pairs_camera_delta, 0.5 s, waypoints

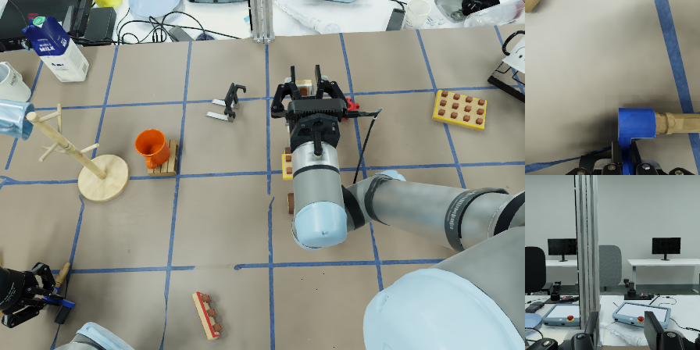R 81 -193 636, -3 -91 42, 100 -5 -3, 43. L -462 278 752, 26 47 84, 33 -86 38, 10. Camera 802, -5 -42 -91

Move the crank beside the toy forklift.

R: position x=+0 y=+0 z=+0 grip=-1 | L: position x=-3 y=-15 z=-33 grip=-9
